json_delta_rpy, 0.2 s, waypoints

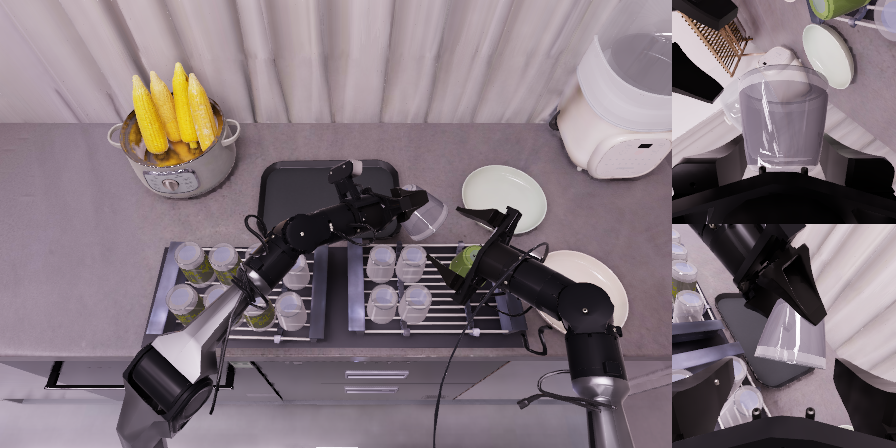R 341 -191 262, 71 59 -39, 70 -53 48, 85. L 416 -132 254, 46 -84 -28, 36 46 -81, 62. Camera 10 -11 859, 51 1 -86, -1 -100 -1

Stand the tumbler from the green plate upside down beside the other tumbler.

{"right": {"position": {"x": 0.5, "y": -22.7, "z": 1.3}, "rotation": {"roll": -12.0, "pitch": -5.6, "yaw": 1.1}, "grip": 1.00}, "left": {"position": {"x": 0.2, "y": -19.2, "z": 12.7}, "rotation": {"roll": 1.1, "pitch": -5.5, "yaw": -1.1}, "grip": 0.58}}
